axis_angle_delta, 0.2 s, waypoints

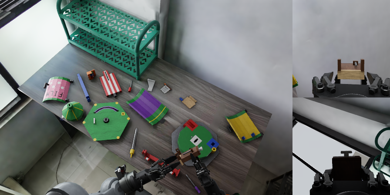R 380 61 230, 35 82 46, 57 20 -80, 60. L 340 93 206, 75 -53 39, -57 -21 80, 78. Camera 62 53 1073, 43 28 -86, 54 -84 0

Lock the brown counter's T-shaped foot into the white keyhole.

right position: 0.0 0.0 -0.1; rotation: -0.50 -0.72 -0.49 0.2; gripper: 1.9
left position: 1.3 -1.2 0.9; rotation: 0.67 -0.45 -0.59 0.5; gripper: 7.9
